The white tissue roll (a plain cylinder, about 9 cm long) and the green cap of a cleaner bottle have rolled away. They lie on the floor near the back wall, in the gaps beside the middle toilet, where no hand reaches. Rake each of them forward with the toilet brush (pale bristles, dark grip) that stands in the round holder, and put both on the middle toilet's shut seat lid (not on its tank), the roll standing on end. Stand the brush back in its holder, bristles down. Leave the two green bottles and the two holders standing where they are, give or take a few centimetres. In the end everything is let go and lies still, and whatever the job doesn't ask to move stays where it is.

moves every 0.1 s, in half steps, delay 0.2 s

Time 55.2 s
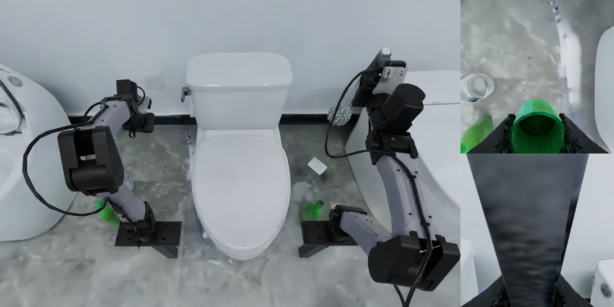C559 R588612387496505600600498504026 L424680386498591541600504494034

R460490486484484503490 L651464410493556496490
R490518503484494503490 L656482414493556496490
R499520510487498502490 L655488418493554496490
R502508511491500501490 L651488425493550496490
R500500513 L649486429496548494490
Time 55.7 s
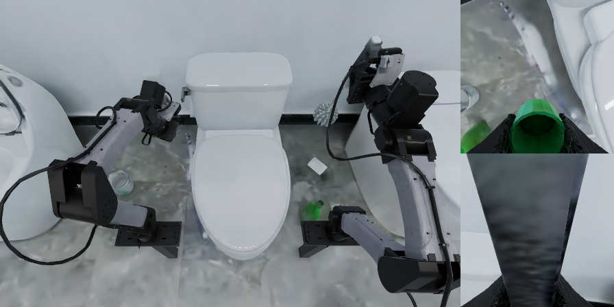C559 R580608382486510598599499514026 L452674372512592536592504460034

R500498513 L635496434495540496490
R502494513 L625506444494536498490
R502492513 L603530457490526503490
R502492513 L588548467489518507490
R502492513 L575554479492512506490
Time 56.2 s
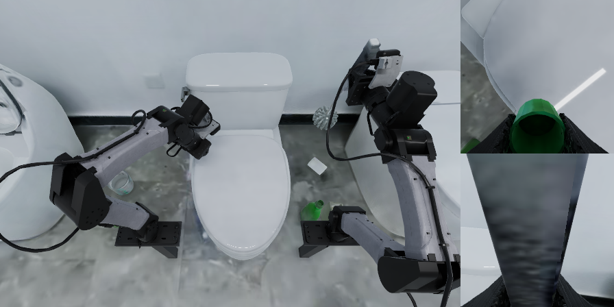C559 R580609382486512598599500514026 L480678356522595523574500433034

R502492513 L570556486494510504490
R502492513 L554550497
R501494509 L537548504503502499490
R501496504 L522538510506500496490
R499496502 L515534512506500496490
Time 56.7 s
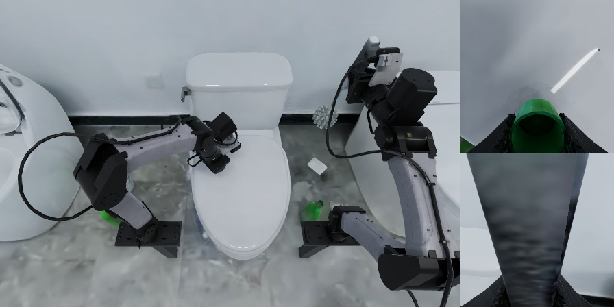C559 R580609384486513598599500514026 L490691350517598513568498427034

R499496502 L515522512506500496490
R499496502 L515510512506500496490
R499496502 L513502511506500496490
R499496502 L511502510505500498490
L510502508
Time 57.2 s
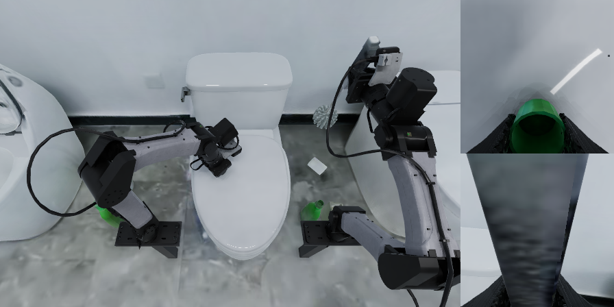C559 R580608384486512598599500515026 L491694351518597514568498427034

L508502507
L508502507
L509502505
L509502505
L509502505
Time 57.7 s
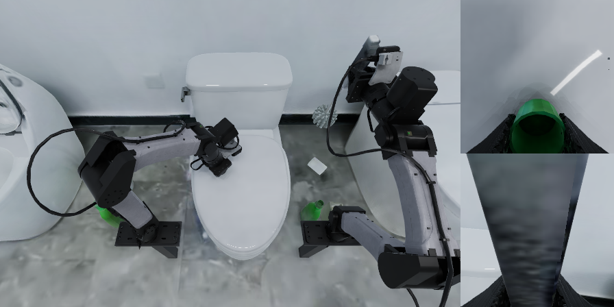C559 R580608384485512598599500515026 L491694351518597514569498427034

L509502505
L508502507
L509502505
L505502504
L503502503
L503502503
L503502503
L503502503
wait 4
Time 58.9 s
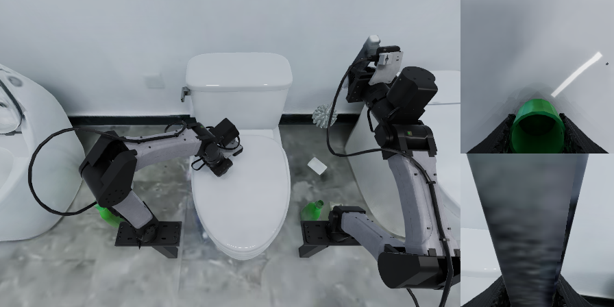C559 R580608384485512598599500515026 L492695352518597515568499427034

hold
hold
L500500500500500500540
L498500499500500500540
L498500499500500500540
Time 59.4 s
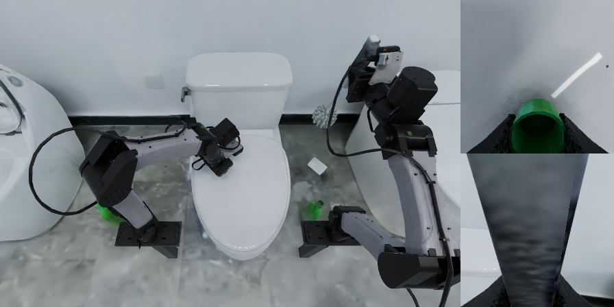C559 R580608384485512598599500515026 L492695352518597516568499427056

L498500499500500500519
L498500499500500500514
L498500499500500500506
L498446499510500491500
L499392502520500479500
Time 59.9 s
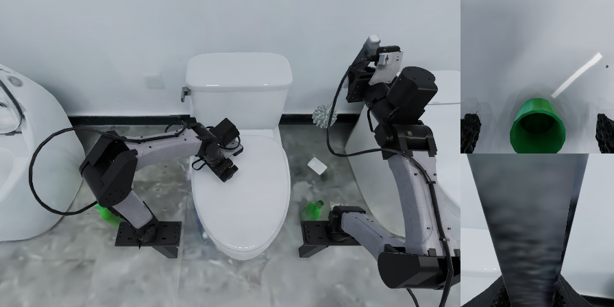C559 R580608384485512598599500515026 L492695352518597516568499427090

R450502504496492501490 L476354509525486470500
R402504509491482501490 L451334515527472469500
R353486503497470503490 L423366522517456474500
R341470494504468506490 L400402531508444482500
R349468484510472508490 L388434529500440487500
